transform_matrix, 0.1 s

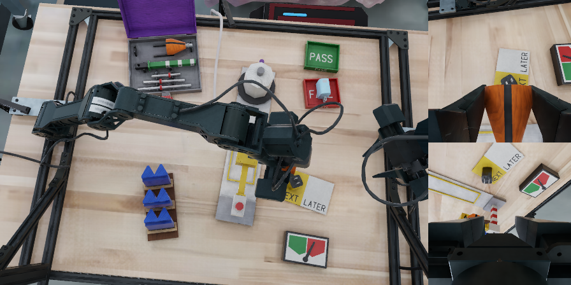R -81 -287 240, -24 52 -82, -91 -42 0, 41. L -80 -134 172, -6 -60 -80, -99 13 -3, 42. Camera -258 27 964, 26 2 -97, 8 -100 0
right matrix: 0.344 -0.907 -0.243 -0.081 -0.744 -0.421 0.519 -0.287 -0.573 0.003 -0.820 0.240; gripper: 0.041
left matrix: -0.123 -0.991 -0.057 -0.080 -0.787 0.132 -0.603 -0.134 0.605 -0.029 -0.796 0.172; gripper: 0.042

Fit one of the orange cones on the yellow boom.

right matrix: 0.344 -0.907 -0.243 -0.081 -0.744 -0.421 0.518 -0.288 -0.572 0.003 -0.820 0.240; gripper: 0.042
left matrix: -0.118 -0.992 -0.037 -0.077 -0.810 0.118 -0.574 -0.135 0.574 -0.038 -0.818 0.138; gripper: 0.000
